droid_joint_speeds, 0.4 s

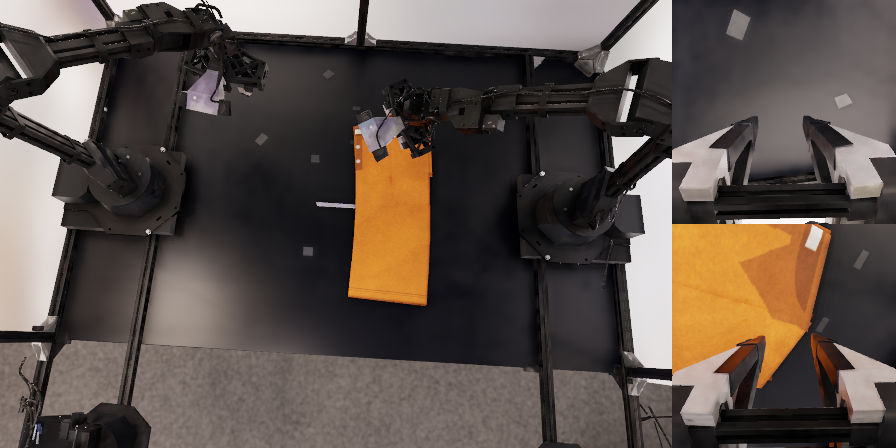R joints -19 10 27 -22 39 -34, 176 -90 70, 30 18 -94, 80 48 35, 35. L joints 42 -8 36 4 59 139, 207 250 120, 9 0 -100, 16 99 1, 35. Camera -283 21 928, 26 1 -97, 6 -100 1

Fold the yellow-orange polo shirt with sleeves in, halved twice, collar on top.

[-0.09, 0.24, -0.30, 0.16, 0.15, 0.07, 0.40, 0.00, 0.00, 0.00, 0.00, 0.00, 0.00, 0.40]
